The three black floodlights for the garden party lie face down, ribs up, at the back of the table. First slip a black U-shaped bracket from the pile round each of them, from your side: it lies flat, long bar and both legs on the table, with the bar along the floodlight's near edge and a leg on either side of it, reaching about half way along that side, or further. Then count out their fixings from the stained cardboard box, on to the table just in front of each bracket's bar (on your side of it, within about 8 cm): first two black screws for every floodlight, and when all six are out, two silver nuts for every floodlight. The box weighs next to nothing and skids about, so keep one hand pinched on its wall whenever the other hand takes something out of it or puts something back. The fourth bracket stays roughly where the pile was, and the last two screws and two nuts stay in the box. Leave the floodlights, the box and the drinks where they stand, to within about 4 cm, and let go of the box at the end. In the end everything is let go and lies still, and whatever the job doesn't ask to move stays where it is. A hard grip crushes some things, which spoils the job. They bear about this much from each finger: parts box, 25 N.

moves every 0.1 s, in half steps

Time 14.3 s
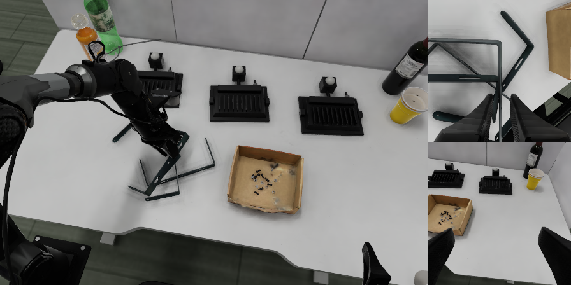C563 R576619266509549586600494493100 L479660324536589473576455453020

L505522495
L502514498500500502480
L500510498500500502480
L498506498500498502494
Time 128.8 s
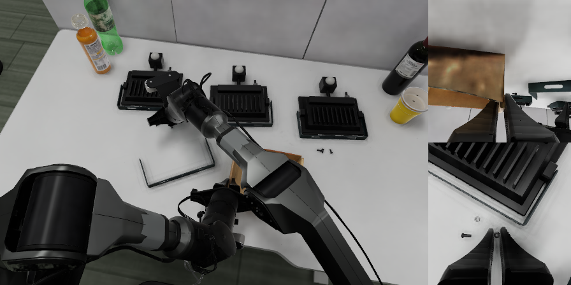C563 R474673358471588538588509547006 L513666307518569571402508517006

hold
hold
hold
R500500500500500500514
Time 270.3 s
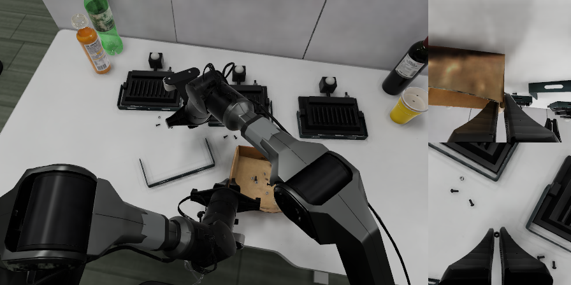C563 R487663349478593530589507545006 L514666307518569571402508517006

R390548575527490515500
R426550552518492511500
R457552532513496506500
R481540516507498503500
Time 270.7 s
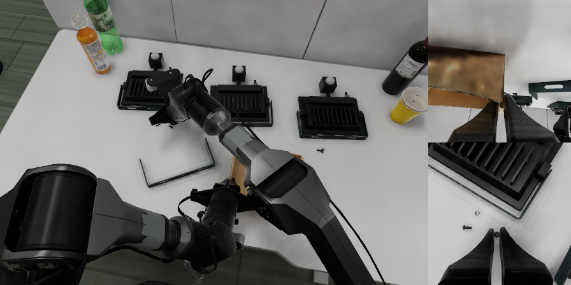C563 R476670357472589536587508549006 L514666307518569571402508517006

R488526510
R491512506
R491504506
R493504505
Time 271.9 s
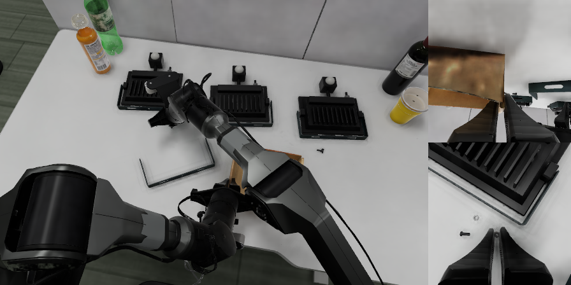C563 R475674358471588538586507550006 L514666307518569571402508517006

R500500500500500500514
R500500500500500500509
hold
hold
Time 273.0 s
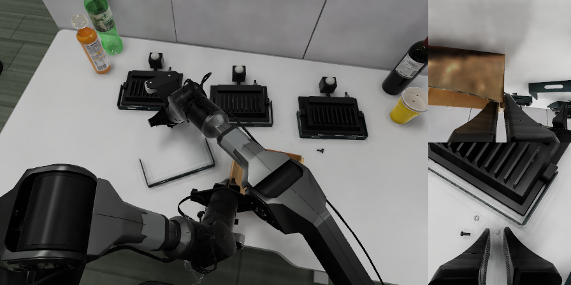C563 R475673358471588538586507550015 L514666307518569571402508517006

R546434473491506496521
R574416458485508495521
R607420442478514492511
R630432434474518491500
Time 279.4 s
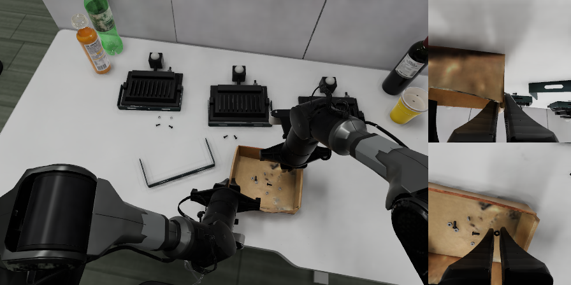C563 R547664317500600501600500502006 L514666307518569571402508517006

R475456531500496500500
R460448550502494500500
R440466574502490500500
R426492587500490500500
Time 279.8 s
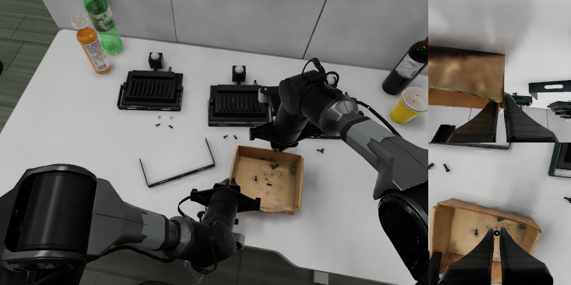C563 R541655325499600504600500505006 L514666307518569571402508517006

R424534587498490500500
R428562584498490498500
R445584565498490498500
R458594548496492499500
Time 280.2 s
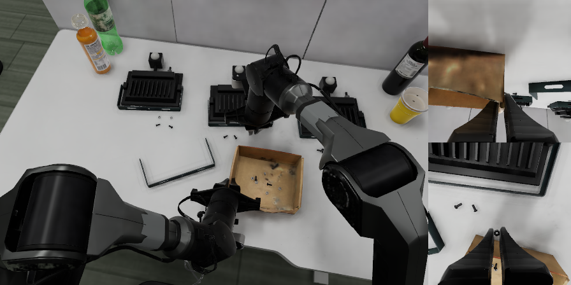C563 R527664341499600504599500511006 L514666307518569571402508517006

R476582527
R487568517
R493544507
R495528507
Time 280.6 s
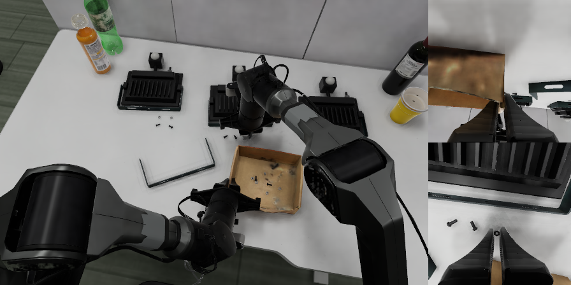C563 R526673343501600501599499512006 L514666307518569571402508517006

R497516507
R497514505
R498514502
R498514502
R498514502
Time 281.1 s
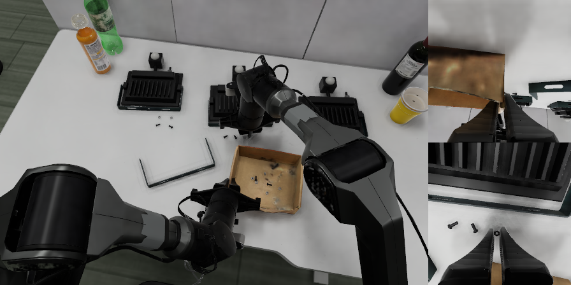C563 R525674343500600502599500512006 L514666307518569571402508517006

R498514502
R498512502
R500506500
hold
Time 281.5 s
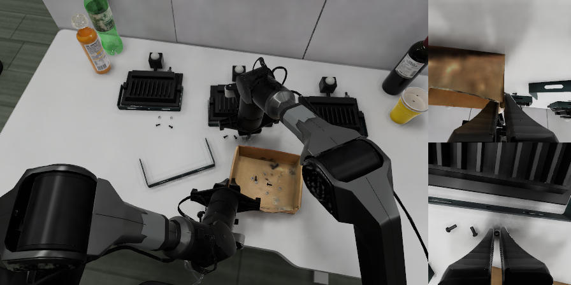C563 R525675343500600502599500513006 L514666307518569571402508517006

hold
hold
hold
R500500500500500500514
R500500500500500500508
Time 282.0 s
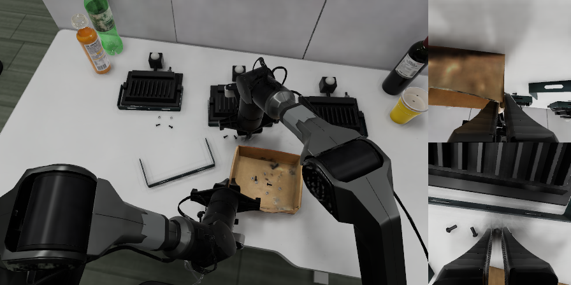C563 R525675344500600502599500513011 L514666307518569571402508517006

hold
hold
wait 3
R500496500
R500494500
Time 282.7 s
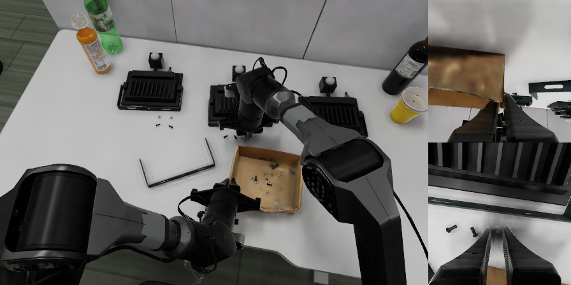C563 R525675344500600502599500513014 L514666307518569571402508517006

R501468496502502502522
R503444493505502503522
R508404474507510505511
R513374457509516504500
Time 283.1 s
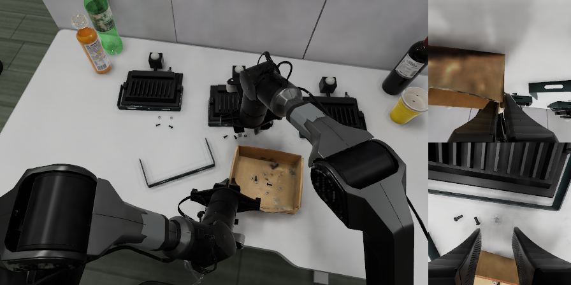C563 R526666342498600506599501512036 L514666307518569571402508517006

R520384421501530504500
R527406391492542501500
R534466366488552500500
R539514355488556500500
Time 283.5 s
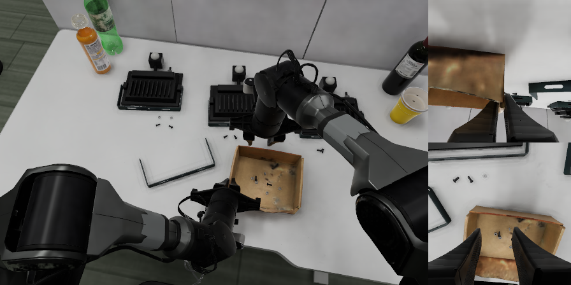C563 R531653324500600504599500490036 L514666307518569571402508517006

R534560366490554500500
R526584387494548503500
R517576424498536502500
R507560450503526504500
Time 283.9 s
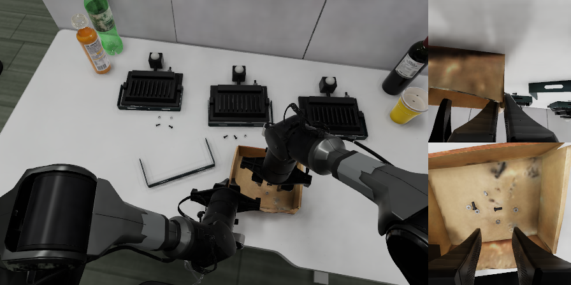C563 R537666305502600499594498467036 L514666307518569571402508517006

R500528480505516503500
R497508494505508503500
R496498501
R496496501
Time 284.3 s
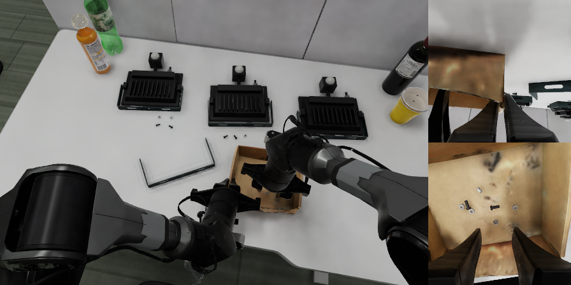C563 R537669304501600500593500463036 L514666307518569571402508517006

R498496498
R498496498
R500496498
hold
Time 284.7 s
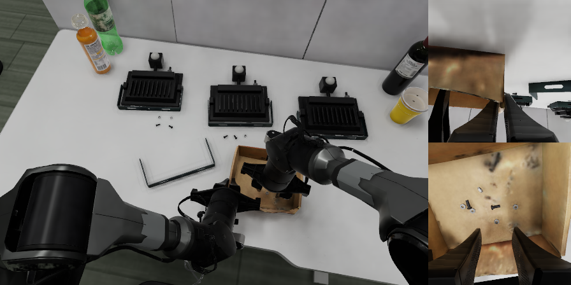C563 R536668304500600501593500463036 L514666307518569571402508517006

hold
hold
hold
R500508500498500500495
R502514502498500500495
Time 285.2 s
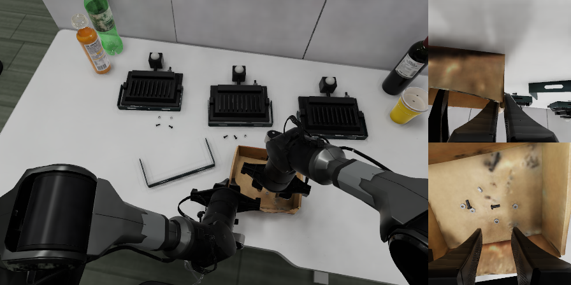C563 R536668304500600501593500462033 L514666307518569571402508517006

R503528504498500500492
R505540505498500500492
R505542503498500498492
R507536503498500498492
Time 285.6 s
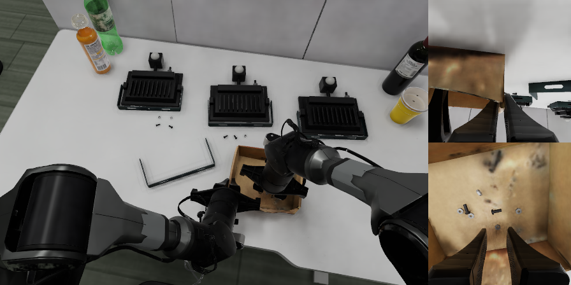C563 R536672304500600501592501462021 L514666307518569571402508517006

R504528501500500498495
R504524501
R506520501
R506518501
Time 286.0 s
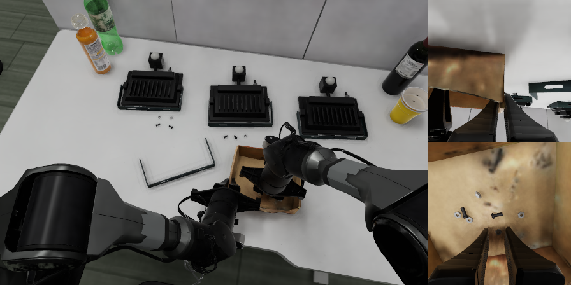C563 R536675304499600501592501462018 L514666307518569571402508517006

R506514499
R506512499
R506512501
R506510501
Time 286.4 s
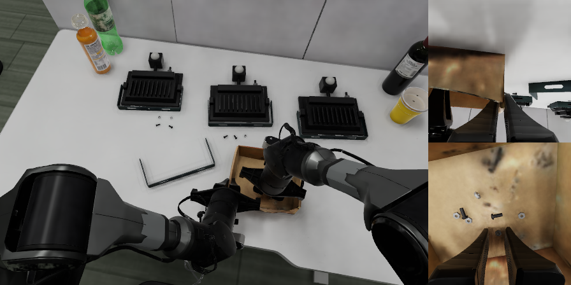C563 R536675304499600501592501462018 L514666307518569571402508517006

R506510501498498498495
R504508501498498498495
R506508501498498498493
R506506499498500498494
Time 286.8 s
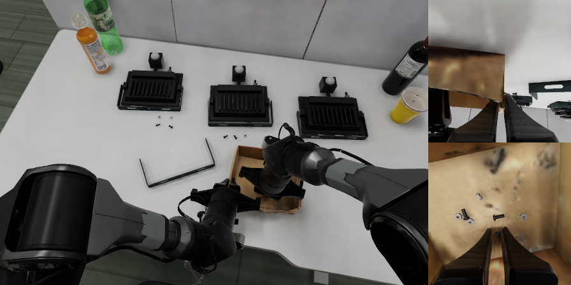C563 R536676304499600502592502462009 L514666307518569571402508517006

R506506499498500498495
R508506497498500498495
R508506497498500498495
R508506497498500498495
R508506497498500498495
R508506497498500498506
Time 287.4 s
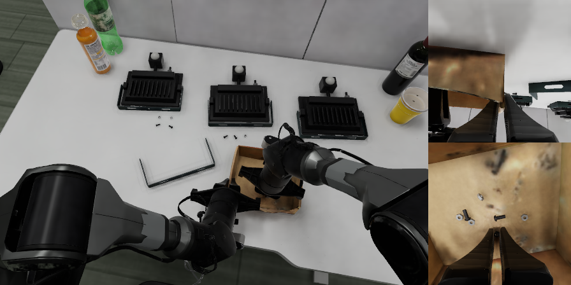C563 R535676305499600502592502462006 L514666307518569571402508517006

R508506497
R508498497
R508488497
R507466495
R504442491
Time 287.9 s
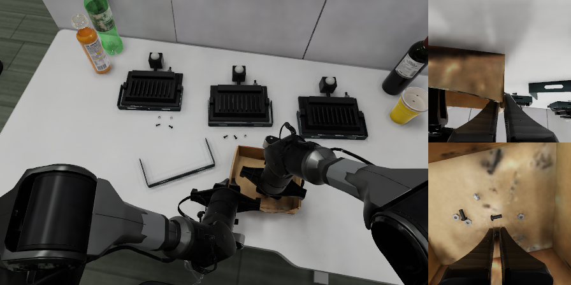C563 R537675304500600500592500461006 L514666307518569571402508517006

R499432492
R491430497
R488450502
R488466502
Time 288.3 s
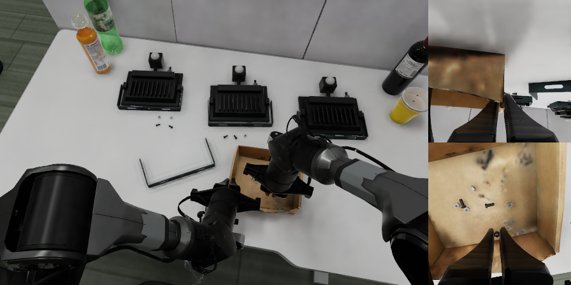C563 R538668302501600499592499461006 L514666307518569571402508517006

R487476504
R487478504
R487478504505498503500
R487478504505498503500
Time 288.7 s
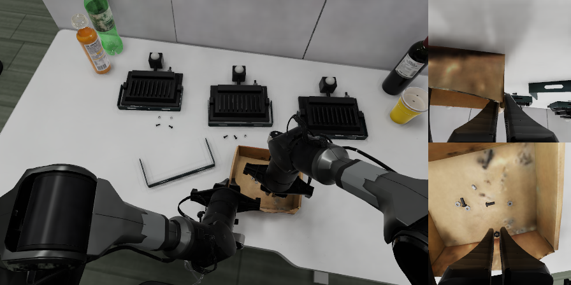C563 R537667303501600499592499461006 L514666307518569571402508517006

R489482504
R492490503
R496496501
hold
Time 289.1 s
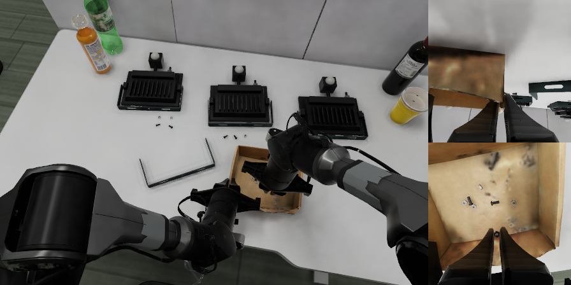C563 R536665303500600501593500462006 L514666307518569571402508517006

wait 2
R497492517
R496484531500504500500
R492466569500506500500
R493458597498510498500
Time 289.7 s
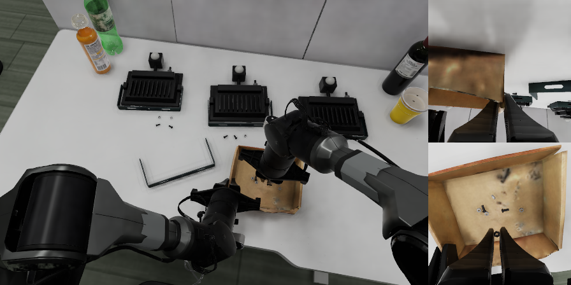C563 R534661308499600503592502461006 L514666307518569571402508517006

R495460619498512498500
R495468629498512500500
R496508623500512500500
R495546615500510500500
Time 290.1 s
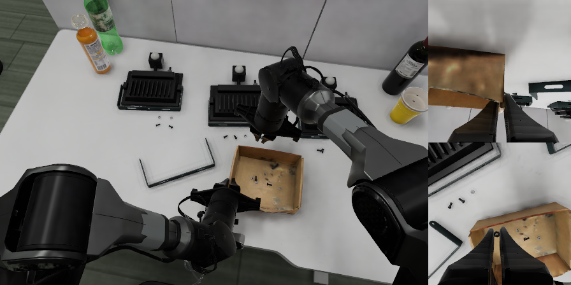C563 R532654331499600505589503454006 L514666307518569571402508517006

R497586586496508499500
R499606561493506497500
R504596534493504497500
R504578520
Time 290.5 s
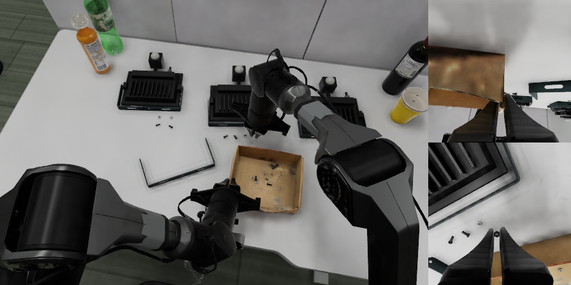C563 R531670341501600500588500452006 L514666307518569571402508517006

R504550513
R504530513
R504518509
R505514507
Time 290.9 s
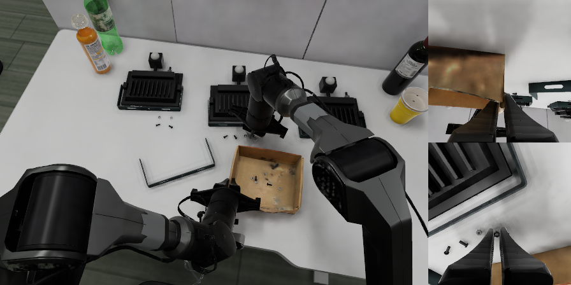C563 R530674342500600501588500452006 L514666307518569571402508517006

R505514507
R507514505
R507514505
R505510505
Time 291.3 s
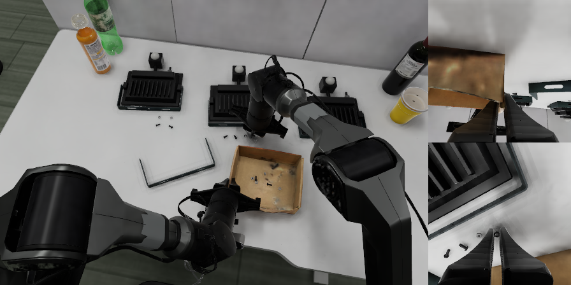C563 R531674343500600501587501451006 L514666307518569571402508517006

R504508501
R502504500
hold
hold
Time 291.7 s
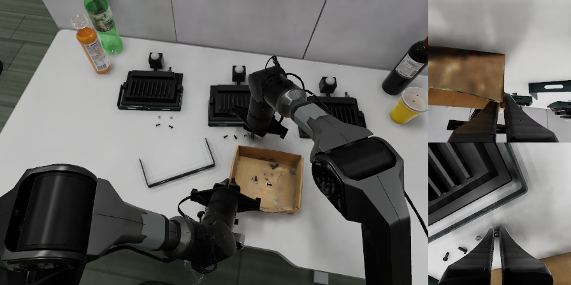C563 R531675343500600502587501451006 L514666307518569571402508517006

hold
R502500498498500500514
R502502498498500500508
hold
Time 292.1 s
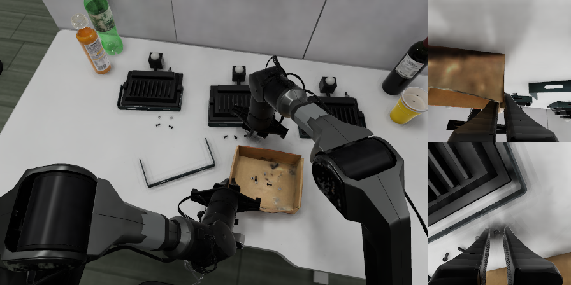C563 R531675343500600501587501451015 L514666307518569571402508517006

hold
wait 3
R498496500
R498492500
R499468496502496500522
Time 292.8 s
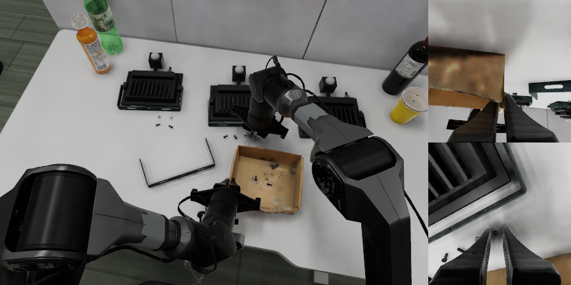C563 R531675343500600501587500451020 L514666307518569571402508517006

R503446491502494500522
R509404472504482501511
R514374455506472501500
R525380424504452499500
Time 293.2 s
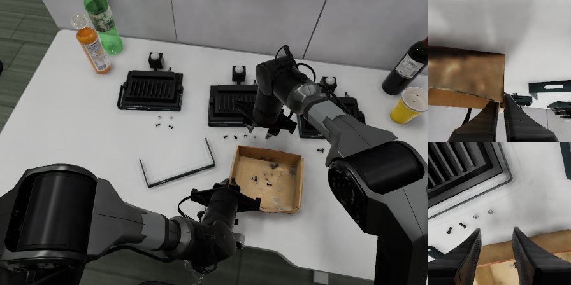C563 R533661339499600503592502460036 L514666307518569571402508517006

R533398402502438498500
R541456379497422494500
R545504366497414492500
R541554381497418494500
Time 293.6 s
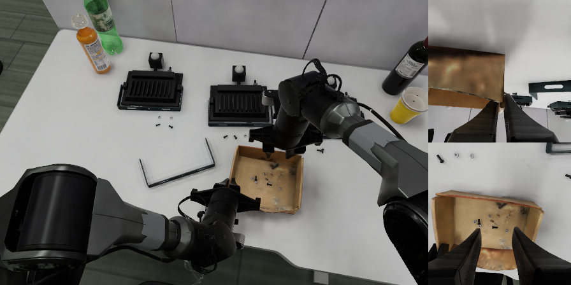C563 R541655318500600498600500499036 L514666307518569571402508517006

R531582403502426498500
R518576440504446499500
R510560468506464501500
R501528492508480501500
